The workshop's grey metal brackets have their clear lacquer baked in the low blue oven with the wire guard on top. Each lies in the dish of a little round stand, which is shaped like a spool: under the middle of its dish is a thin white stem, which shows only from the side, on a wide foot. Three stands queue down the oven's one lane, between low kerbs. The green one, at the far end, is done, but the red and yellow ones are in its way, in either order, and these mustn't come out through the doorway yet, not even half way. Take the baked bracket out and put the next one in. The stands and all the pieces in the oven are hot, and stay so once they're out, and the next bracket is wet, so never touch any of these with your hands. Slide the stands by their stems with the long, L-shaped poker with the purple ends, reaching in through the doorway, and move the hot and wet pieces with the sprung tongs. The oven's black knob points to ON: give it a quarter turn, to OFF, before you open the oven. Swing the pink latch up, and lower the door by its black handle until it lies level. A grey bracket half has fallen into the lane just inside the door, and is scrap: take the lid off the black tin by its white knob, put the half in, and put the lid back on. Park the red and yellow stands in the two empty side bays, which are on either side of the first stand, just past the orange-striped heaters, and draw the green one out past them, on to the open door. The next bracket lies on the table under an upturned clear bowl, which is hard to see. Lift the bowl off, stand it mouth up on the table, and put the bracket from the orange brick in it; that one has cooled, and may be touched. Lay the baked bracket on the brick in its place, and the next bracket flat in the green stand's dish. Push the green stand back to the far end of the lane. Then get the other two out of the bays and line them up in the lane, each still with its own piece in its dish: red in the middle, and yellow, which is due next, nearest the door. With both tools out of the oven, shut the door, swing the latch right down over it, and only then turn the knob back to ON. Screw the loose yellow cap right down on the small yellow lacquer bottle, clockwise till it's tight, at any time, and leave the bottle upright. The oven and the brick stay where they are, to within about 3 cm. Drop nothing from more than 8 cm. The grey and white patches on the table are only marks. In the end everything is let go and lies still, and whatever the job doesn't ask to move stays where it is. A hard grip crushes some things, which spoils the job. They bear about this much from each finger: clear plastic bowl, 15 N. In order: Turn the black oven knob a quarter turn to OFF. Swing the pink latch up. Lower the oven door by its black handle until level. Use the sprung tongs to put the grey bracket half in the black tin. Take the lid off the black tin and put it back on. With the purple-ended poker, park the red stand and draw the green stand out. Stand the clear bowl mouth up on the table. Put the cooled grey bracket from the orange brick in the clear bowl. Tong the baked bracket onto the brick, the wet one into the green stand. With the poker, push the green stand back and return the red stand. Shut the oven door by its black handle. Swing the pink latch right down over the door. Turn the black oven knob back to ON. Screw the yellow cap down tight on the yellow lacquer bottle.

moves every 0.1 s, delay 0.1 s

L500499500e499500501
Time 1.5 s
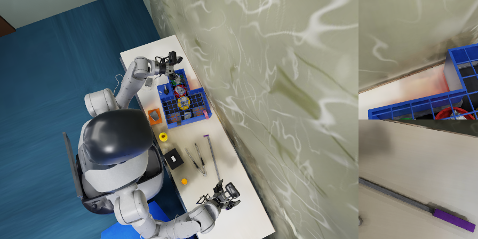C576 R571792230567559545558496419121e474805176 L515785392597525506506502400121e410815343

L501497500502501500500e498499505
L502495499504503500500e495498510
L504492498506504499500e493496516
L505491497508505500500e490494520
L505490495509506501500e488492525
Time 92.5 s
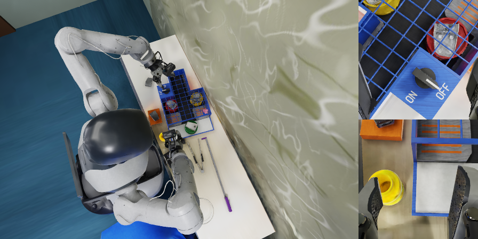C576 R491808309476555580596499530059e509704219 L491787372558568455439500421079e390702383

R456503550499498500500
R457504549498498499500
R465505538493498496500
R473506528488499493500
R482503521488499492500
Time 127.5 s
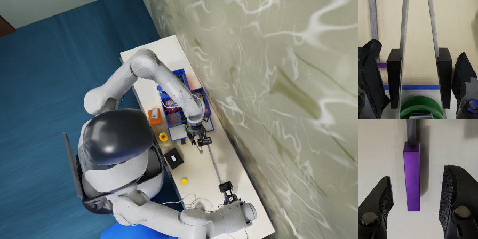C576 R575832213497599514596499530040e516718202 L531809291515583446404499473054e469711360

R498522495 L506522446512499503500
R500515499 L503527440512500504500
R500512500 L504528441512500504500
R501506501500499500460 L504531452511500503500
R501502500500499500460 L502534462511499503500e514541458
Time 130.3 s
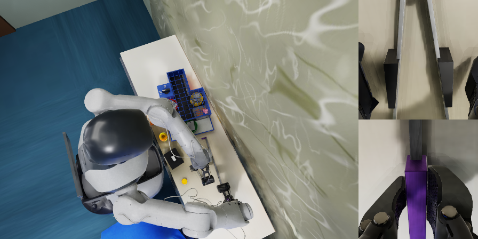C576 R575842212497599513595499530017e520724208 L534842258505598482405500469078e484739319

L500470502
L499460503
R500493500 L494457515499497499500e497469531
R500486500 L486459527498495499500e494466545
R494479503e493482507 L479461538497495499500
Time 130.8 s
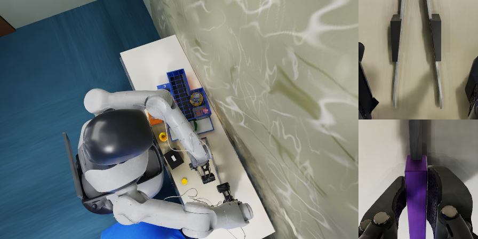C576 R574840212496599513595500530017e519722208 L532826262506598482406500466078e482727327

R488476505e489475509 L475463542497494498500
R475481508500498500490 L474465545497493499500
R465486511 L474465545497493499500
R468492517500499500490 L475464545497493498500
R479494521 L474464545497493498500
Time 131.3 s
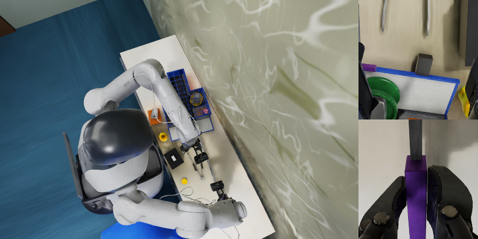C576 R563833215496599513595499531017e514711211 L519808285511597477411500454078e471710354

R490497518 L478466545497491498500
R495498514 L482467546497490497500
R499499507 L491470547497487496540
R500499503 L499471548496484496540e452492530
L509474548495481495529e457496525
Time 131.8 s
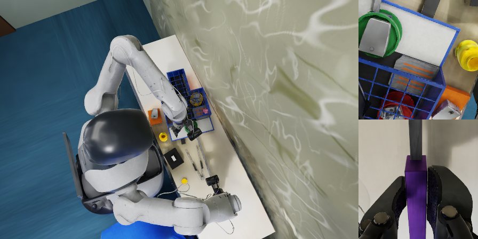C576 R559832222496599513595499532017e512707214 L511792308521594475422501438100e448702376

L518476550495479494510
L524479549495477494500
L529480549495476493500
L527482542496479494500
L522485535496482495500
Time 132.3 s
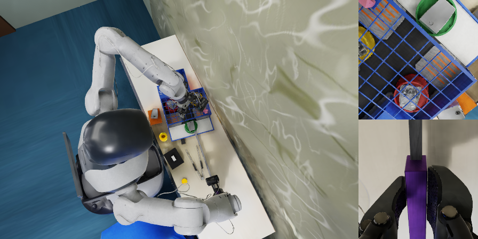C576 R559832222497599513595499532017e512707214 L522781333540589479452501412119e432703386

L515490523497489496500
L509493515498493498500
L505496507499496499500
L502498503
hold
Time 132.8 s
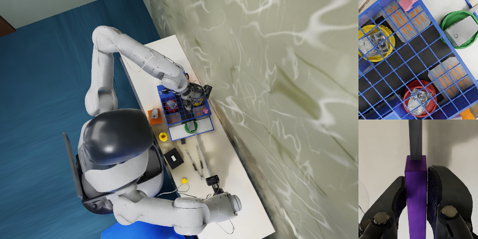C576 R559832222497599513595499532017e512707214 L527777341547586483466500406119e429705388

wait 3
R498500505
R496500510
R495500515
R494500516
R492499518
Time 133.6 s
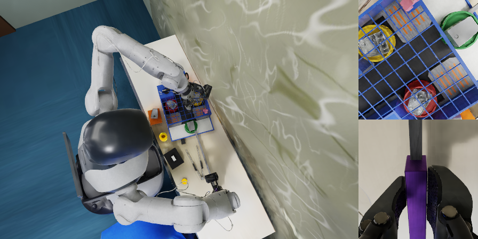C576 R557832226497599513595499531017e511706216 L528777342547586483466500406119e429705388

R490499520500501500490
R489500522
R489500522
R489500522500500500490
R489500522500501500490
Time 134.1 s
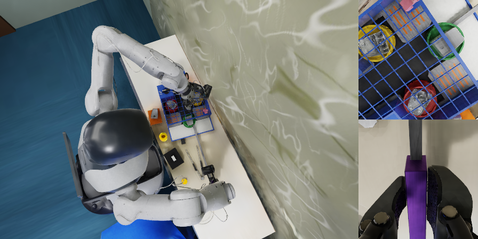C576 R553832236497599513595499530017e509704222 L528777342547586483466500406119e429705388

R486500525 L499500506
R485500529499501500490 L497500511
R484500531 L496500516
R485500531500500500490 L496500518
R487500531 L495500519
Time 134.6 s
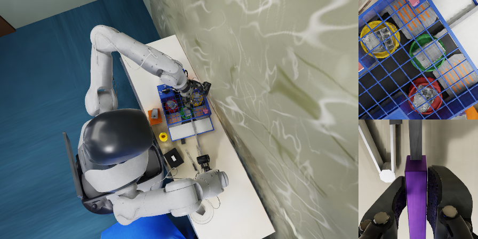C576 R546832250497599513596499527017e506702231 L526777346548586482466499406119e426706390

R489500532 L495500519
R491500533 L495499519
R492500534 L495499519
R491500534 L496500519
R490501533 L496500519
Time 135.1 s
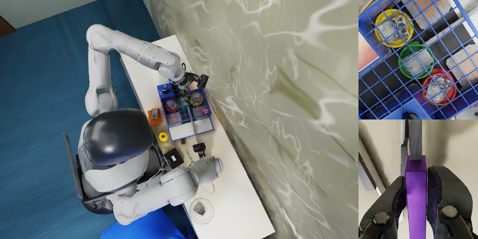C576 R541831267498599513597499526017e503703239 L524777355548586482466499406119e421709393

R490501533 L496500516
R490501533e502506506 L497500513
R491501534e505506502 L498500507
R491500535 L499500503
R491500535
